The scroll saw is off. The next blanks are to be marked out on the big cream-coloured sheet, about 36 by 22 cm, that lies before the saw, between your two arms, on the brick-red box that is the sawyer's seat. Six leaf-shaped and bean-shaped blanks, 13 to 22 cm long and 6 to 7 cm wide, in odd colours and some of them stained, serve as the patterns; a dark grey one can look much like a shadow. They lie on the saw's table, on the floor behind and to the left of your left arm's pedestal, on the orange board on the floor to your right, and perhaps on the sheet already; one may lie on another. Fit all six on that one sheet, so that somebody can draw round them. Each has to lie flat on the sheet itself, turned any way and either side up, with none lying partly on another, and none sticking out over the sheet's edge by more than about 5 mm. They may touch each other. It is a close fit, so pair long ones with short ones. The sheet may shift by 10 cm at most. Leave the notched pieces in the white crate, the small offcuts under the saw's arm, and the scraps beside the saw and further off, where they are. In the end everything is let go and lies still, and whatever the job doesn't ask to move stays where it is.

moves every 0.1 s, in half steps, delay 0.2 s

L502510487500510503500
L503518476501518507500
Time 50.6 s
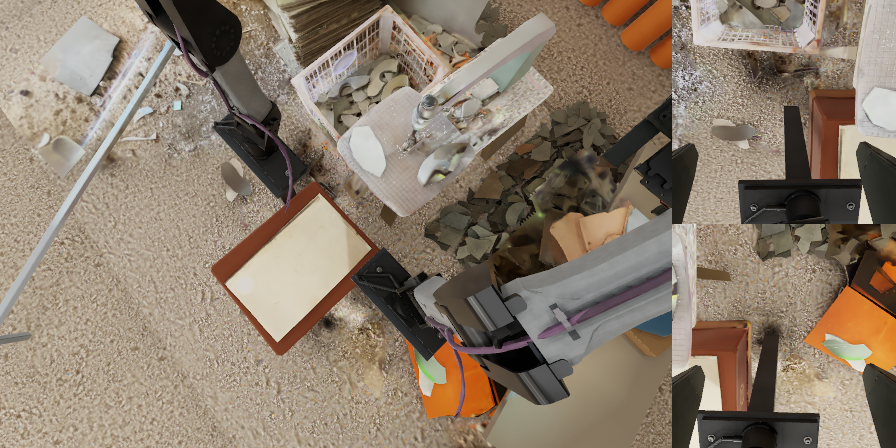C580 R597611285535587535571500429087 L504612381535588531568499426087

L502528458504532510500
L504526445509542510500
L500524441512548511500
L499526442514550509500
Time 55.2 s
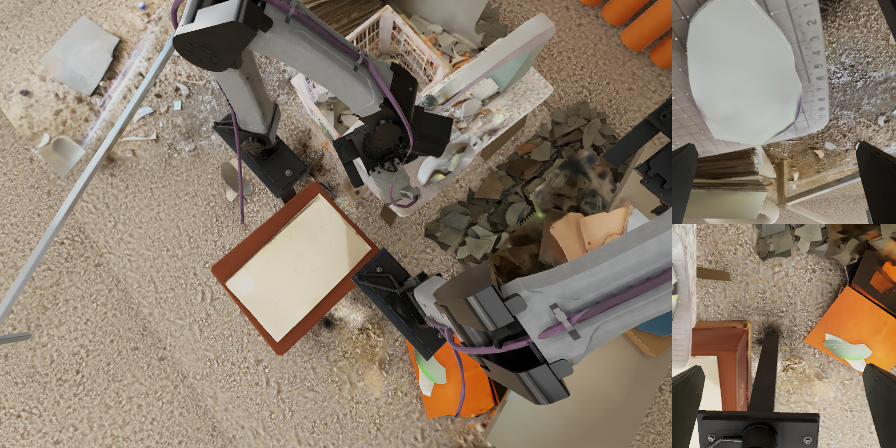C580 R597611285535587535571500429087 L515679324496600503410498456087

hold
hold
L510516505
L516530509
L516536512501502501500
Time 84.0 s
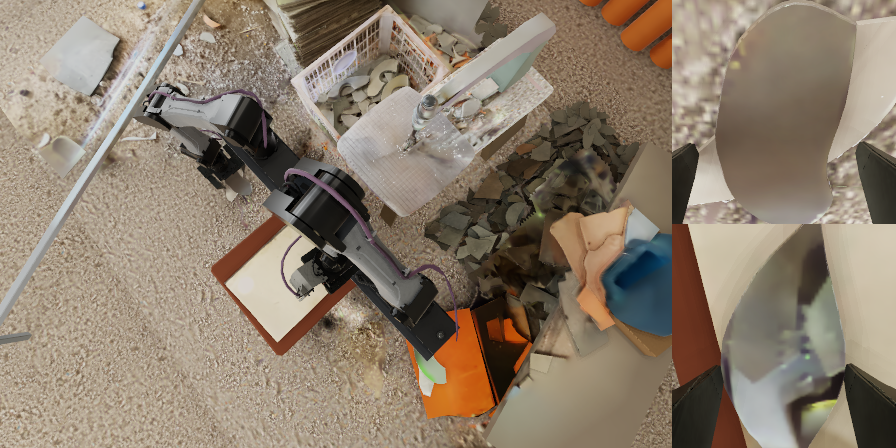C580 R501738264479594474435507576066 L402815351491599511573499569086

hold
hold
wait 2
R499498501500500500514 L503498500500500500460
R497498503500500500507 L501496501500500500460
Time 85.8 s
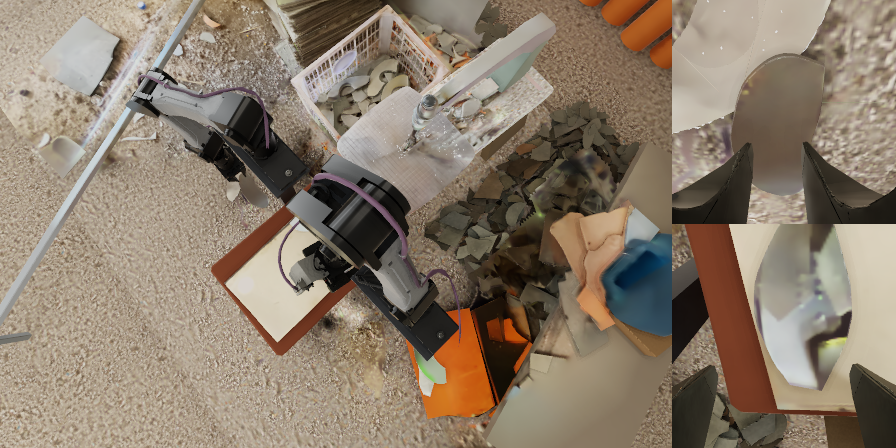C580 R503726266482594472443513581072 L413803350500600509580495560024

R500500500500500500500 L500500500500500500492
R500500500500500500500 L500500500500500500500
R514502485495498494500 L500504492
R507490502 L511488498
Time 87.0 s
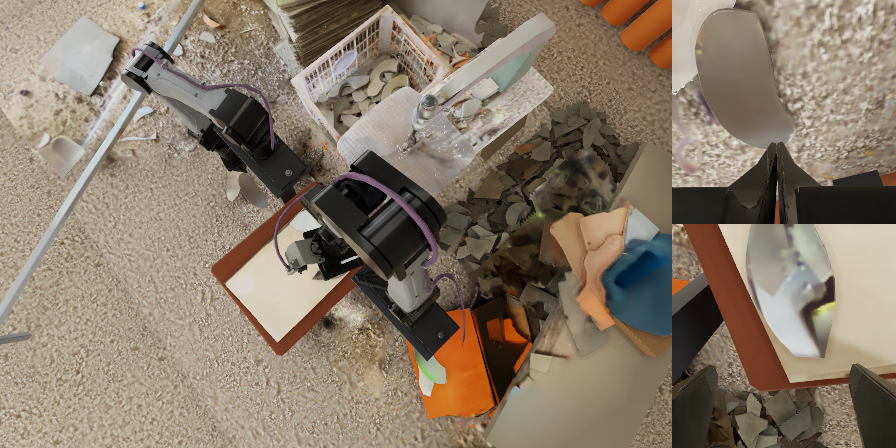C580 R503719269479594471457518588072 L420793352507599508589491545000

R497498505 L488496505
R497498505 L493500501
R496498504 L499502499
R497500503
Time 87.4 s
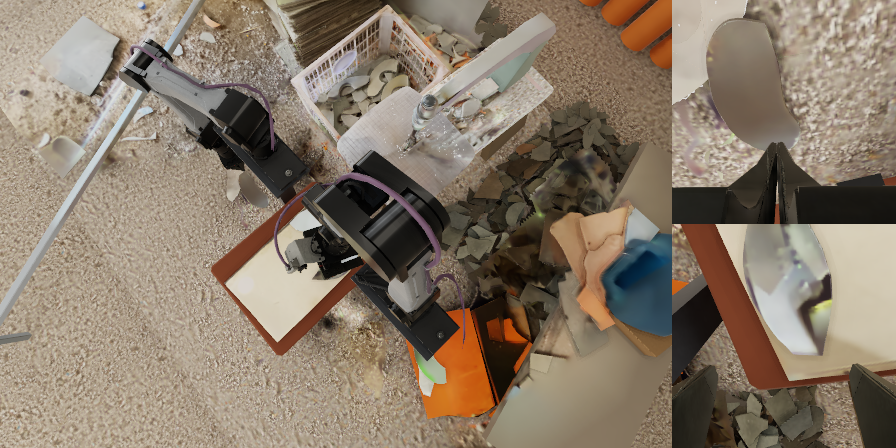C580 R503719270479594472458517589072 L418793354505600508589492545000

hold
hold
L501518483497492503540
L499532469496484504540
L505534466494486503540
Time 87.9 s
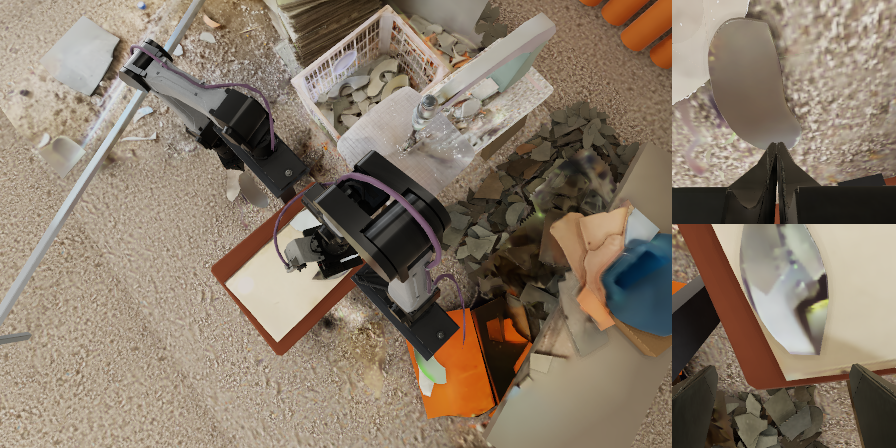C580 R503719270479594472458517589072 L417792353505600508589492545006

L518540454493484501540
L525540453493484498540
L525540453493484498523
L522536459493486498506
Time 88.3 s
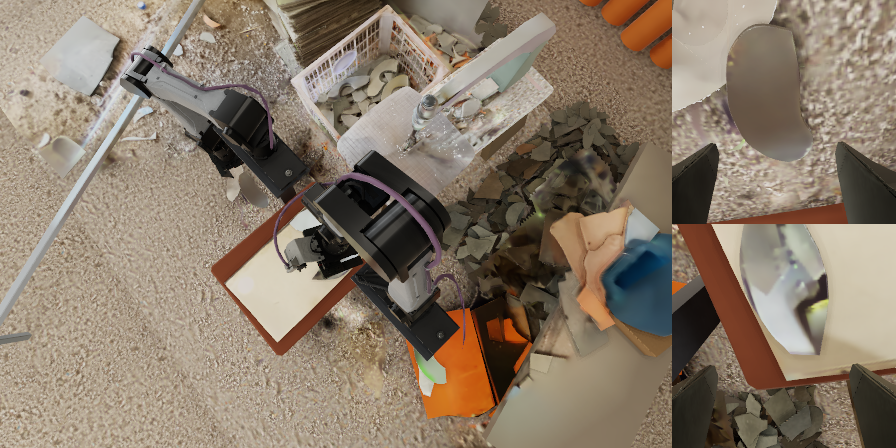C580 R503719270479594472458517589072 L415796351500600507586496550072

L519532464494488500500
L519528467494490500500
L522526467496490498500
L524526467496490498500
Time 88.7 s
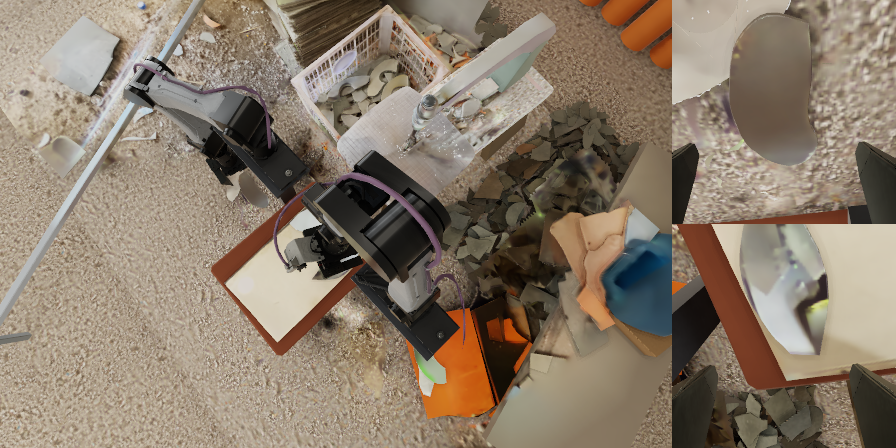C580 R503719270479594472458517589072 L415799348499600505583498555086

L524528467496490498500
L524524470496492498500
L524520476497494497500
L522516480497494497500
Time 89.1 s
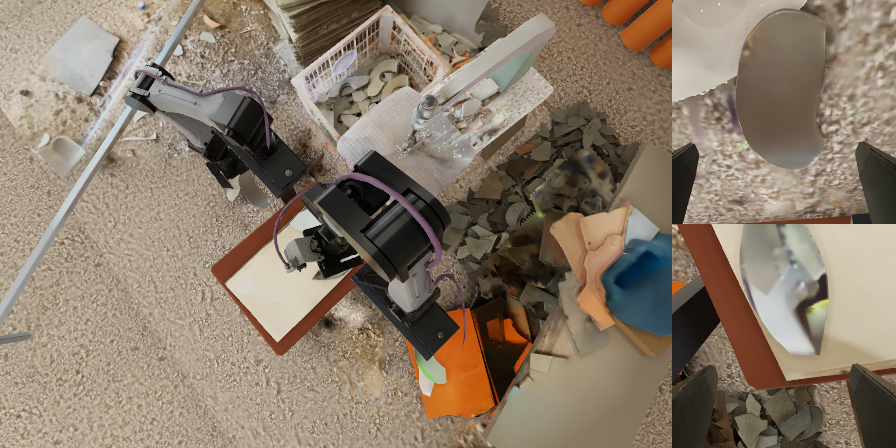C580 R503719270479594472458517589072 L415801346497600504581500558086

L524516481497496497500
L524516481499496496500
L525516480497496494500
L524510484497498494500
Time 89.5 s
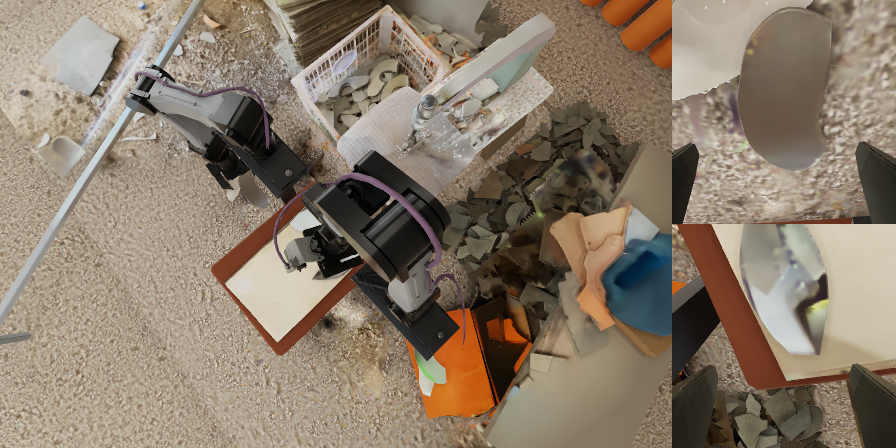C580 R503719270479594472458517589072 L415802345497600504581500559086

L513506494
L504502499
hold
L504500499
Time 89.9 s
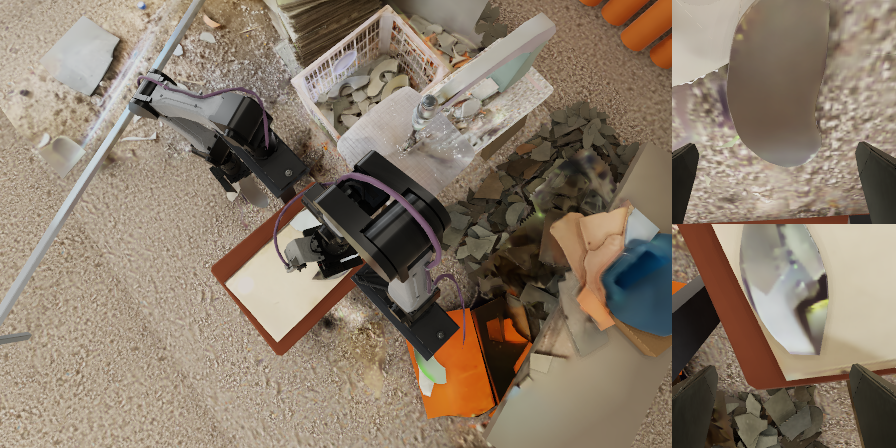C580 R503719270479594472458517589072 L418803343498600503580500560086

L504500499
hold
L506520495
L508534490499500499500
L512540486497498497500
L511532488
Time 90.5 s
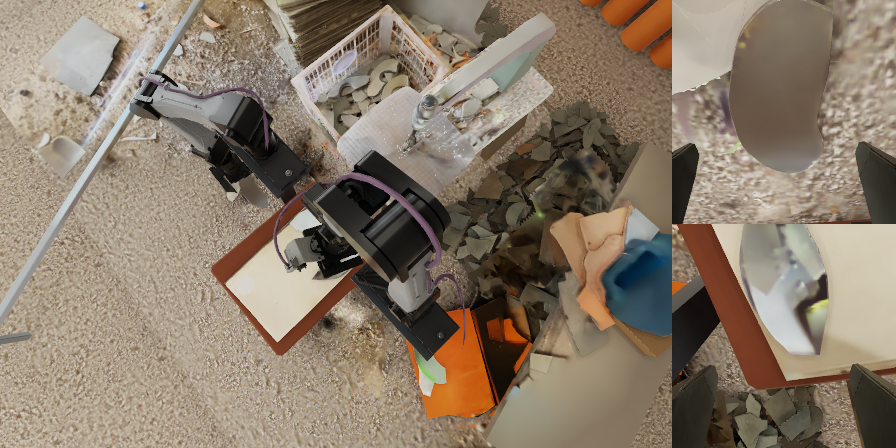C580 R503719270479594472458517589072 L417805343498600503580500560086

L503526492
L497518494499500499500
L496516496
L494516500
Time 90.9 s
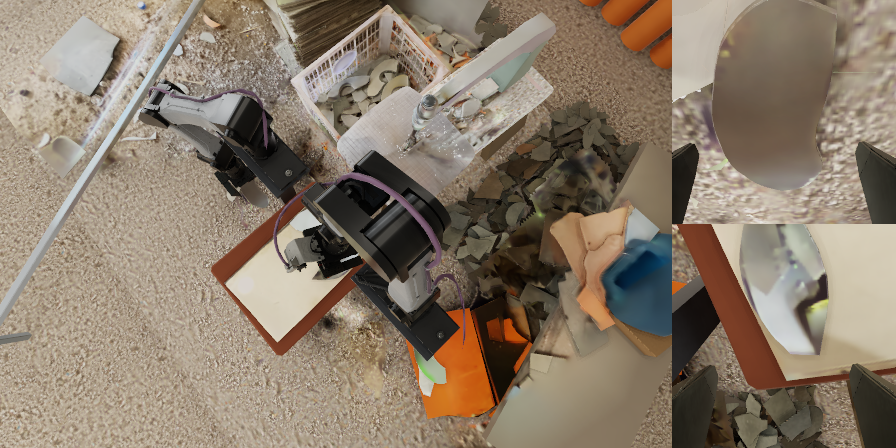C580 R503719270479594472458517589072 L420811341500600502579499562086

L494514500
L499514499
L499516499
L499510499
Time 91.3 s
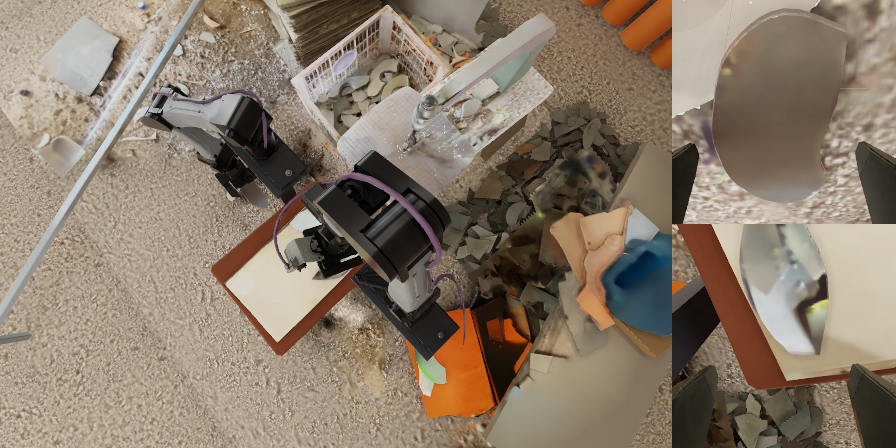C580 R503719270479594472458517589072 L419814341500600502579498562086

L499504499
hold
L497500500
hold
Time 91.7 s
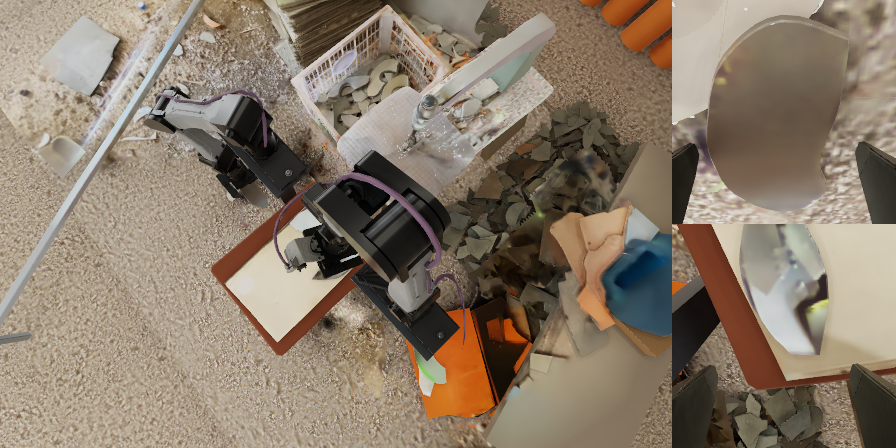C580 R503719270479594472458517589072 L420816341501600502579498562086

hold
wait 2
R497490508497508500515 L500498500500500500460
R493480517496516501515 L500498500500500500460
R490466528496526501509 L503498500500500500460
